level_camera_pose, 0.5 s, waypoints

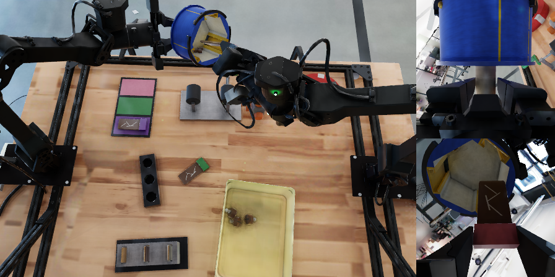R 44 544 430, -50 14 86, -67 -69 -28, 37. L -73 637 554, 93 22 30, -3 84 -54, 30. Camera 863, -1 93 37, 100 1 0
R511636357450514586433431472037 L482659389593522530497584446030

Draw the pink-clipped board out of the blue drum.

R506641351451535580446416503000 L482659389593522530497584446000
